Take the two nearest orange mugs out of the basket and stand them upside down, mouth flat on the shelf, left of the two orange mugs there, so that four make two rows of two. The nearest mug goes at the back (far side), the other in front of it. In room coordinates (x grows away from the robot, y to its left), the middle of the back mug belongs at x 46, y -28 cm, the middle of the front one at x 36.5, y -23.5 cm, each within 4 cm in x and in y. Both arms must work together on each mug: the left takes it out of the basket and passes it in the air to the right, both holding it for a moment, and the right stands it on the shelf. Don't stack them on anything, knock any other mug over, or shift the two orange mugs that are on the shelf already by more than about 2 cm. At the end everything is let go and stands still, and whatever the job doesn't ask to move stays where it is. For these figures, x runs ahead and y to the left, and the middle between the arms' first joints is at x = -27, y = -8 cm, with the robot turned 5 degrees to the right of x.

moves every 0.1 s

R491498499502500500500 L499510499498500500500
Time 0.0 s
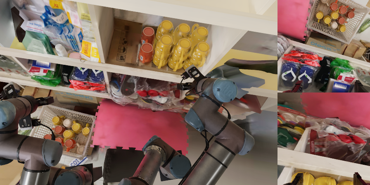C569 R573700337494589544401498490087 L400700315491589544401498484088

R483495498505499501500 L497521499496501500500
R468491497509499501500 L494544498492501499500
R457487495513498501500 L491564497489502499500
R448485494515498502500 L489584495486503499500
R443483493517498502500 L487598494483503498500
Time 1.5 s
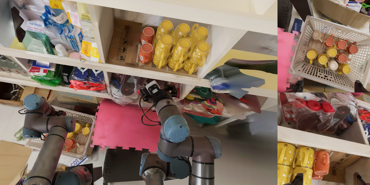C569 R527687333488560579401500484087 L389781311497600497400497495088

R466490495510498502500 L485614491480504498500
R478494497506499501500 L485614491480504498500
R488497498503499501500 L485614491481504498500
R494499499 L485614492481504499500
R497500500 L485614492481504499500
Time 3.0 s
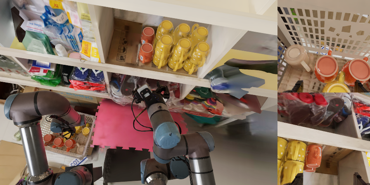C569 R520685332485555582402500483087 L379877295498588453400500504088

L499527487
L499515493
L499507497
L499504499
hold
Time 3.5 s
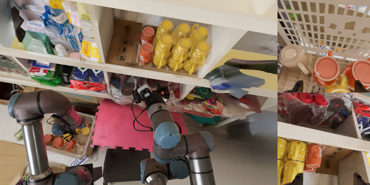C569 R520685332485555582401500483087 L379882293498588453400500505088

hold
hold
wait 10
L501505495500500499492
L501511490500500499492
L501519483500500500492
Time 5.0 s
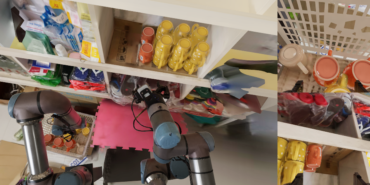C569 R520685332485555582401500483087 L379883292498588453400500505086

L500527476
L500529476
L500529477
L500527481
L500524483
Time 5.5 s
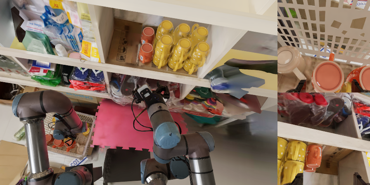C569 R520685332485555582401500483087 L379890286498588453400500505079

L499523486
L499522487
L499521488
L499520489
L499515492
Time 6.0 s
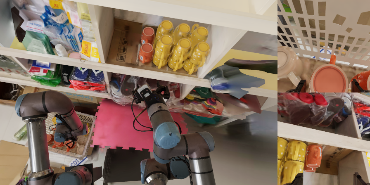C569 R520685332485555582401500483087 L379897283498588453400500505079

L500511494
L500506496500500500460
L500504498500500500460
L500502498500500500460
L500502499
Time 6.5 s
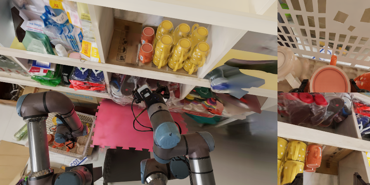C569 R520685332485555582401500483087 L379898282498588453400500505068

L500501499500500500460
L500501499499500500460
L500501499499500500460
L500501499499500500460
hold
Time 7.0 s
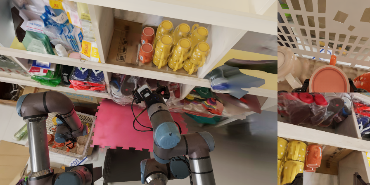C569 R520685332485555582401500483087 L379899282498588453400500505065

L500500500
hold
L500495500
L501490501
L502485502
L502486502
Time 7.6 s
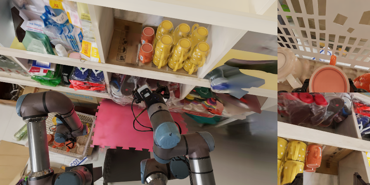C569 R520685332485555582401500483087 L379897282498588453400500505065

L502489502
L501493501
L501496501
L500498501
hold
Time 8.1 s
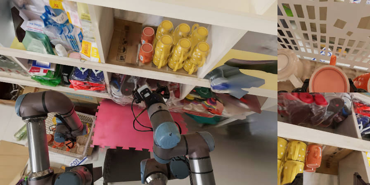C569 R520685332485555582401500483087 L379895282498588453400500505065

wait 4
L500492500
L500484501
L501464501
L501448501
L501431501
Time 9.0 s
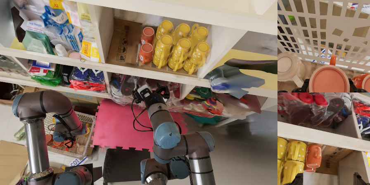C569 R520685332485555582401500483087 L379888282498588453400500505065

L501420502
L502412502
L504408503500499500490
L508405505500497500490
L513404507500495500490
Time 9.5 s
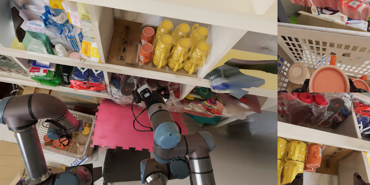C569 R520685332485555582401500483087 L380862284498588453400500504065

R493505498501498500500 L520403511500493500490
R487511495501496500500 L526403514501491500490
R475521492501491500500 L534404518501488500490
R465531489502487501500 L540405521500485500490
R457538486502484501500 L547407524500482500490
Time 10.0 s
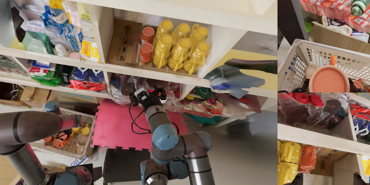C569 R515689330480554582403500477087 L388833289503588453400500493065

R452542484502482501500 L552408527500480500490
R450544483502482501500 L556409530500479500490
R448545482502481501500 L559410532500478500490
R448545482502481501500 L560410533500478500490
R448545482502481502500 L561411533500478500490
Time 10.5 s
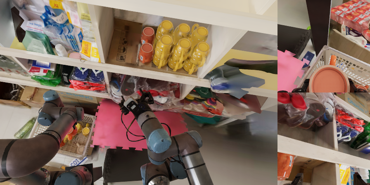C569 R500701326464552578409499459087 L405806298513588455404500472065

R448545482502481502500 L561411533500477500490
R448545482503481502500 L561411533500477499490
R448546481503481502500 L561411533500477499490
R448546481503481501500 L561410533500477499490
R448546481503481501500 L561410533500477500490
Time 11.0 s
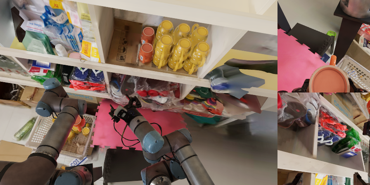C569 R485715321449549571419499442087 L423779308524588459414500450065

R448546481502481501500 L561410533500477500490
R448545481502481501500 L560411533500478500490
R449545481502481501500 L560411533501478500490
R455539483502483501500 L556418531501479500490
R462534485502486501500 L551424529501481500490
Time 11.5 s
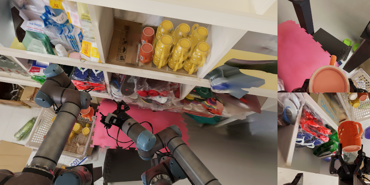C569 R469728316436547561431500427087 L441753318532589466427500431065

R474523489501490501500 L541439523500485500490
R484515492501494501500 L533452518500488499490
R491508495500496501500 L522468512500492499490
R496504497 L513480507500495499490
R498502498 L507489504
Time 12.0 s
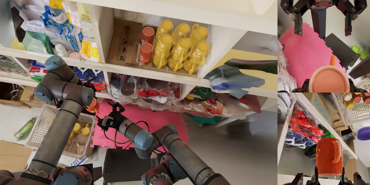C569 R464732313431545556437500423087 L450740323536588470436500423065

L503494502
L502497501
L501499501
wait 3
R496504504
R491507507
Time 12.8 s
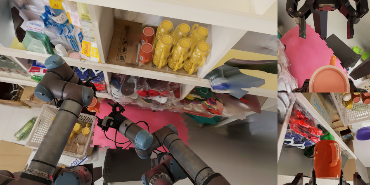C569 R464733313431546556437499422087 L451739323537588471437501423065

R481514513
R472518518
R469521521
R467522522
R471520520
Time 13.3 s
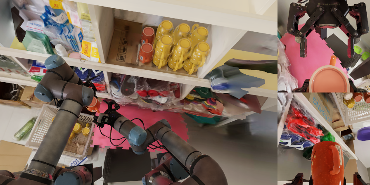C569 R457738319431546556437499422087 L451739323537588471437501423065

R474517518
R477514516
R479513515
R481511514
R483510513
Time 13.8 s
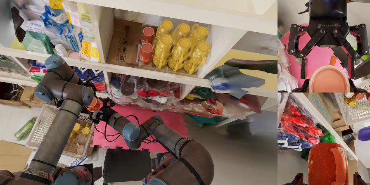C569 R450743324431546556437499422087 L451739323537588471437501423065

R487507510
R491505506
R495502503500500500460
R497501501500500500460
R498500501500500500460
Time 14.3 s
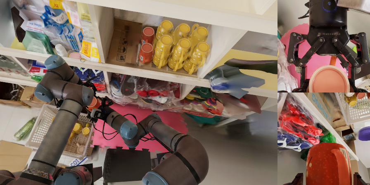C569 R448744326431546556437499422083 L451739323537588471437501423065

hold
R499500500500500500460
R499500500501500500460
R499499500501500500460
R500499500501500500460
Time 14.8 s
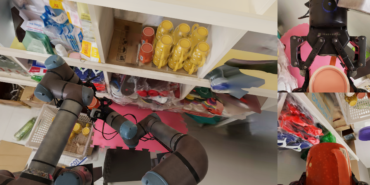C569 R447744326431546556437500423071 L450739323537588471437501423065

hold
hold
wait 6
L501499500500500500523
L501499500500500500523
L501499500500500500523
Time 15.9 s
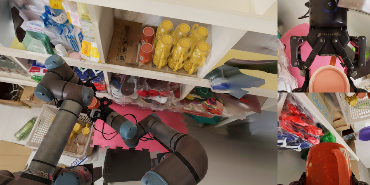C569 R447744326431545556437500422071 L450739323537588471437501423065

L501499500500500500523
L501499500500500500523
L500499500500500500508
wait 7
L497492503
L493483506
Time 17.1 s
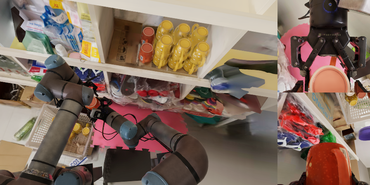C569 R447744326431545556437500422071 L451738323537588471437500423087

L483465511500501500500
L473450515500502500500
R504496502499503500490 L452460503500512500500
R508492504499506500490 L434474489500521500500
R517483509499513500490 L422501476500530501500
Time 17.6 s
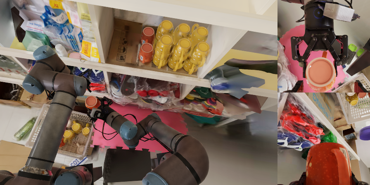C569 R448743326432545558435500424071 L440728325534588468431501428087

R525474512499519499490 L416523467500537501500
R535462518499527499490 L419546465500539500500
R544452522499533499490 L424563466499540500500
R551444525499538500490 L434579470499539500500
R556440526499541500490 L443589475499537500500
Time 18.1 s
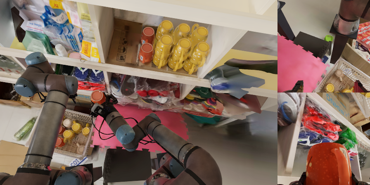C569 R459732332451547574417500445071 L417741316519589458408501460087

R559437527499542500490 L450596479499535500500
R561435527500543500490 L455600481499533500500
R562434527500544500490 L458603483499532500500
R562433527500544499490 L460604484499532500500
R560436535500542499490 L460604484500532501500
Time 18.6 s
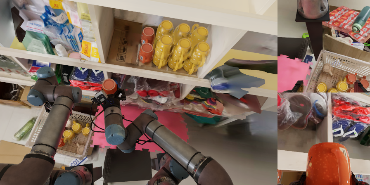C569 R477714341488548587401499487071 L403771311503589454400500494087

R558439543499540499490 L461604484500532501500
R551450556500533499490 L461604484500532501500
R545460568500527500490 L461604484500532500500
R535475577500519500490 L461604485499532500500
R527485583500513500490 L461604484499532500500
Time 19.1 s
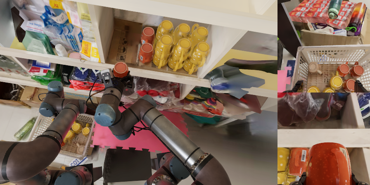C569 R492700358517548586402500520071 L392802307487589456404500527087

R521494587500508500490 L461604484499531500500
R516499588500504500490 L461604484499531501500
R514501589 L461603484500531501500
R512503590 L461603483500530501500
R512504590 L461603482500528500500
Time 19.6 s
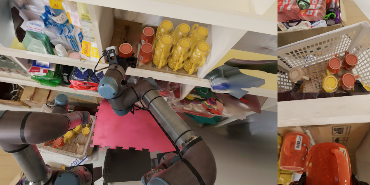C569 R497699384521549585403500524071 L380833303473589462418500557087

R511504590 L461602480500526500500
R511506589 L461602477499522500500
R511507587 L461601474499518500500
R510515579 L463596472499513501500
R509523571 L464592472500510501500
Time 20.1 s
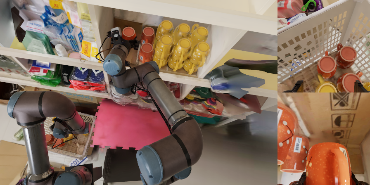C569 R500701409521549585403500525071 L369863298466589469432500573087

R508531557 L470576475500506500500
R506537546 L476561479500504500500
R505537534 L484541484
R504535525 L490525490
R502526516 L494514494
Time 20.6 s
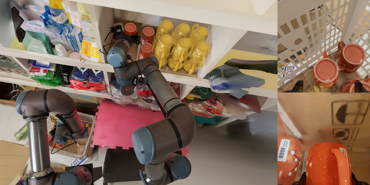C569 R502711422521549585403500525071 L362880292465589470435500576087

R501517510 L497507496
R501510506 L499503497
R500505503 L499502498
R500503502
hold
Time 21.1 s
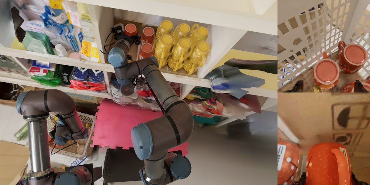C569 R502715424521549585403500525071 L362882292464589470435500576087

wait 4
R500500500
R500501500
R500502500
R500502500
R500503500
R500504500
R500505499
R501505499
R501505499
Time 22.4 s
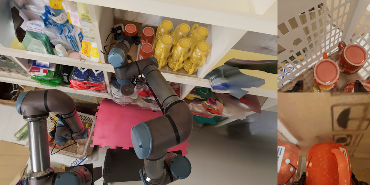C569 R502716425521548585403500525071 L361882291464589470435500576087

R500505499
R500505500
R500505500
R500505500
R500505500
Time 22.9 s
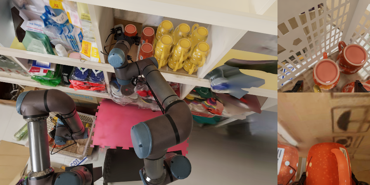C569 R502716425521548585403500525071 L361882291464589470435500576087

R500506499
R501505499
R501505499
R501505499
R500505500
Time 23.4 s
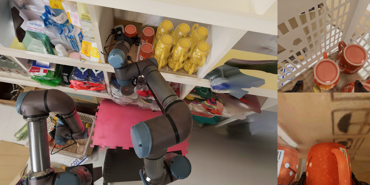C569 R502717425521548585403500525071 L361882291464589470435500576087

R500505500
R500506500
R500500500
hold
R500499499
hold
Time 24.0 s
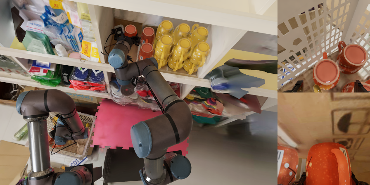C569 R502717425521548585403500525071 L361882292464589470435500576087

R500498498
R500498498
R500498499
R500498499
R500498499
hold
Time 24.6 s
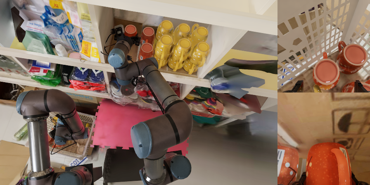C569 R502717424521549585403500525071 L361882292464589470435500576087

hold
hold
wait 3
R499502500 L498506498
R499503500 L496511495
R499503500501500500516 L492520492
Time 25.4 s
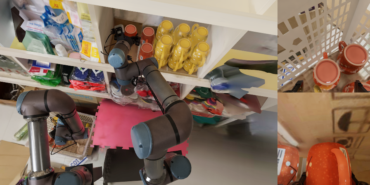C569 R502716424521548585403500525071 L361883291464589470435500576087

R499503500501500500516 L489528490
R500503500501500500516 L488529489
R500503500500500500517 L488529490
R500502500500500500517 L489526491
R500502500500500500505 L490524492
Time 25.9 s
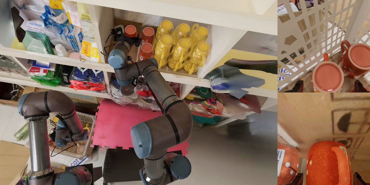C569 R502717424521548585403499525087 L358891288464589470435500576087

L491522492
L491521493
L492519493
L492518494
L494514496
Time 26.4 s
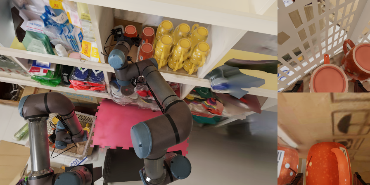C569 R502717424521548585403499525087 L356897286464589470435500576087

L496509497
L498506498500500500460
L499503499500500500460
L499502500500500500460
hold
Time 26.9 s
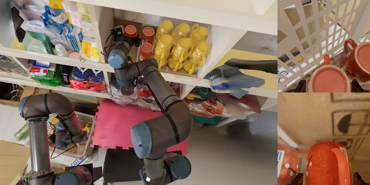C569 R502717424521548585403499525087 L355899285464589470435500576073

L499500500500499500460
L500500500500499500460
L500500500500499500460
L500500500500500500460
hold
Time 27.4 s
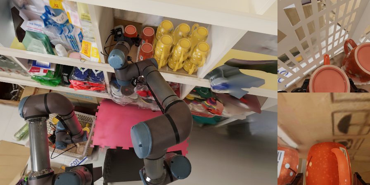C569 R502717424521548585403499525087 L355899285464589470435500576066

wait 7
R499494494 L500491500
R498489488 L500483501
R496479474 L500463501
R495471463 L500446503
R493465451 L501430503
R492461443 L501418503
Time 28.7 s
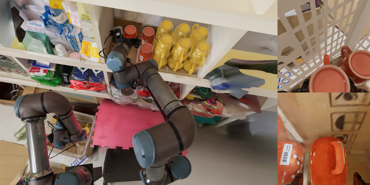C569 R501710416521547585403499525087 L355887286464589470435500576066

R491467432 L503410503500499500490
R490474422 L505406504500498500490
R489483413 L511403506500494500490
R488490407 L516402507500492500490
R488494404 L525402510500487500490
